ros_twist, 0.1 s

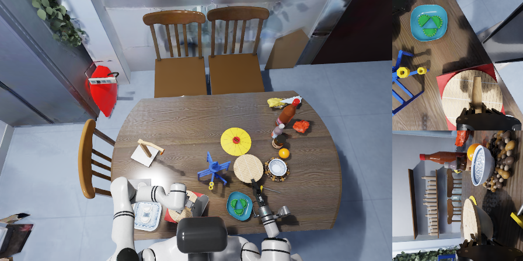R 314 -304 66, 97 20 -11, -11 -3 -99, 18. L 205 61 156, 0 0 -100, -86 52 0, 19. Camera 71 -10 1302, 42 -1 -91, -5 -100 -2

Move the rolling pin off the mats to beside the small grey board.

right_twist: {linear: {x: -0.074, y: -0.016, z: 0.004}, angular: {x: 0.00, y: 0.00, z: 0.00}}
right_gripper: {position: 0.018}
left_twist: {linear: {x: 0.059, y: 0.082, z: 0.000}, angular: {x: -0.04, y: -0.05, z: 0.07}}
left_gripper: {position: 0.006}
